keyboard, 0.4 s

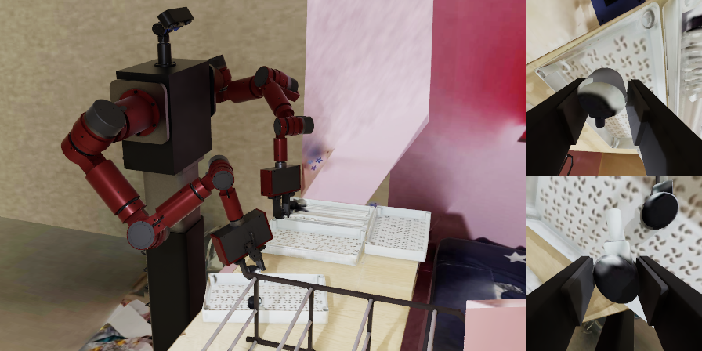R -26 777 1394, 27 96 6, -79 26 -55, 36. L 59 763 1745, 2 98 -20, 66 14 74, 33. Camera 851, 0 34 94, 100 0 0

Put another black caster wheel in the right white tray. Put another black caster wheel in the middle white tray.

R> x6 L> a1 r1 s3 q2 x6
